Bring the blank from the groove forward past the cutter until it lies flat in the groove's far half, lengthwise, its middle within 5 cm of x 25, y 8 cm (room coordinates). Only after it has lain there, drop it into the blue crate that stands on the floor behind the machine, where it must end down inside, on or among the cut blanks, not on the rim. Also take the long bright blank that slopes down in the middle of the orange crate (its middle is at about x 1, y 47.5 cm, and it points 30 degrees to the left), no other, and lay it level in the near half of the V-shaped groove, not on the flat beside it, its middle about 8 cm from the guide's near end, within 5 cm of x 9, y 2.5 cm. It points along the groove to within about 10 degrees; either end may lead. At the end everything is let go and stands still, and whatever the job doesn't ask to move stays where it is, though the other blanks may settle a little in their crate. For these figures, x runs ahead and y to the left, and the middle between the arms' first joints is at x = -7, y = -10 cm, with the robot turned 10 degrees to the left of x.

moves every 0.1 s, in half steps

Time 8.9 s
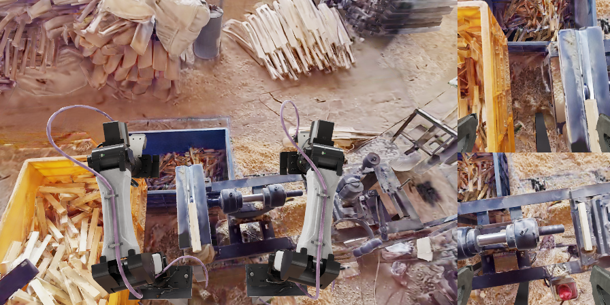C555 R558680362501588548600499499090 L434682359500590543600499503090

R479510485496498502489 L475512487494496504493
R460520468492496502489 L449524475488492507493
R442526453490496504494 L430536465482490509500
R454516458494498504500 L443530469482494509500
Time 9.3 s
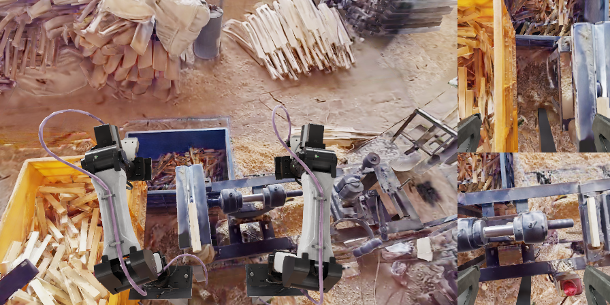C555 R552683359498590544600500503079 L426685356495592539600501509084

R456516454492502504489 L446532467480496509492
R452522452490502504489 L440534465479496511492
R441530445486500505494 L426540458477492511500
R458522454490502504500 L444534467479496511500
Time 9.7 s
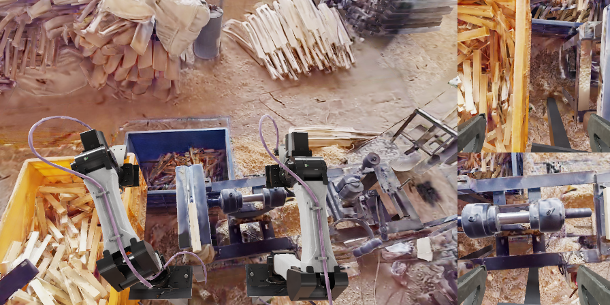C555 R543686352495591540600502506069 L417690351490595530599506515077

R460520454490504504488 L444532467479498511492
R458524452488504503488 L438534465479496511492
R447530445486502503494 L424538458477492511500
R462522454490504504500 L440530467481496511500
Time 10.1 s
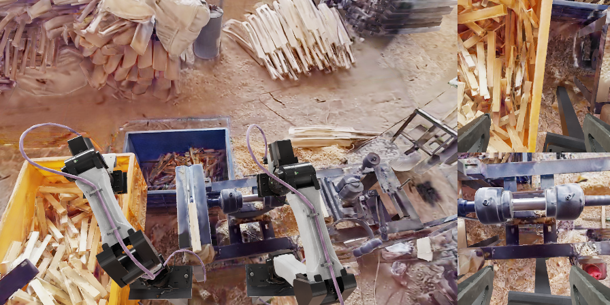C555 R535690346493593535600504509058 L407695346485597520598511519070

R464522454490506502489 L439530471481496511492
R460524452490506502489 L435532471481496513492
R449530443486502503494 L422540464477492513500
R466522456490506502500 L437534471481494511500
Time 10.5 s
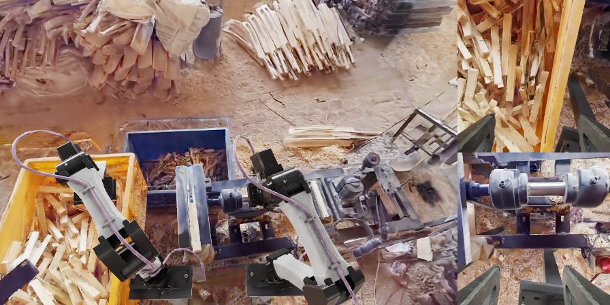C555 R526694339490595530599507511047 L398700341480598510596517522062

R468522456490508502488 L439536471481494513492
R462522454490506502489 L439542471479494515492
R453528448488504501494 L430552465477492515500
R468522458490506502500 L441542471479492513500
